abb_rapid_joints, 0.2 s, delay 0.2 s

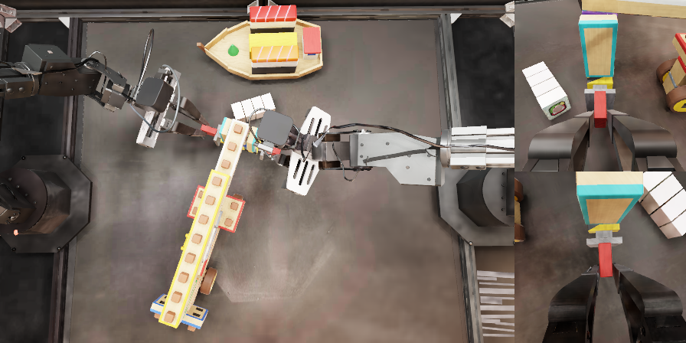R joints -8 8 28 -15 24 23, 90 -29 73, 17 48 -86, 94 -33 0, 12. L joints 49 6 49 94 -52 -42, 142 123 74, -29 -81 -50, -94 34 1, 12. Camera -29 15 697, 13 0 -99, -1 -100 0
T_ROB_R: MoveAbsJ [-7.9,7.9,28.1,-15.4,24.3,22.9], vmax, fine, tool0;
T_ROB_R: g_MoveTo 11.5;
T_ROB_L: MoveAbsJ [48.9,6.2,48.7,94.0,-51.7,-41.6], vmax, fine, tool0;
T_ROB_L: g_MoveTo 11.5;

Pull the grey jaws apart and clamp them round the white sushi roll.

T_ROB_R: MoveAbsJ [-11.6,3.1,28.9,-4.8,27.2,6.6], vmax, fine, tool0;
T_ROB_R: g_MoveTo 4.8;
T_ROB_L: MoveAbsJ [50.3,-0.2,50.5,94.7,-50.3,-46.4], vmax, fine, tool0;
T_ROB_L: g_MoveTo 5.3;
